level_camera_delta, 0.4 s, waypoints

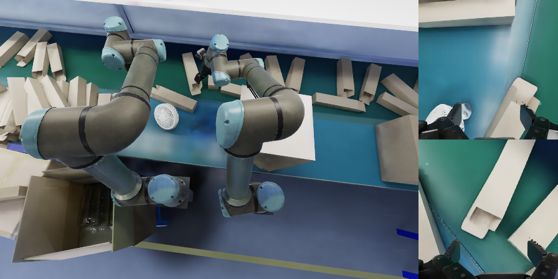R -24 838 681, -23 95 21, 75 4 67, 88. L -356 780 590, -2 99 -11, -5 11 99, 78. Camera 972, 1 94 34, 100 -1 0

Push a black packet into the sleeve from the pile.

R405519440495466507500 L411471420499453495499
